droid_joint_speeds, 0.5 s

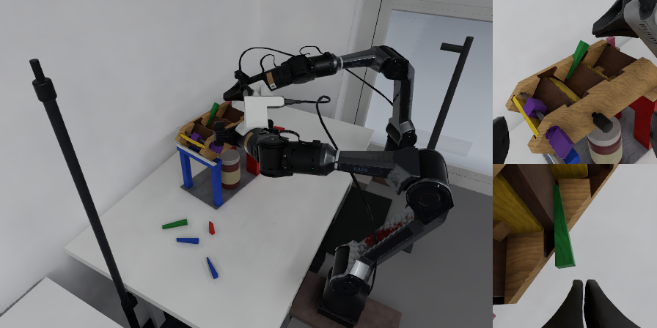R joints 40 107 -97 -40 27 -71, 469 15 290, 85 31 -43, 21 55 81, 0. L joints 11 67 -54 -76 51 94, 336 191 323, 73 -61 -31, -67 -73 -15, 88. Camera -27 787 775, 38 -68 -63, -87 -49 0

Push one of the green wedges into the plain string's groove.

[-0.08, 0.01, -0.25, 0.45, 0.10, 0.19, 1.00, 0.00, 0.00, 0.00, 0.00, 0.00, 0.00, 0.00]
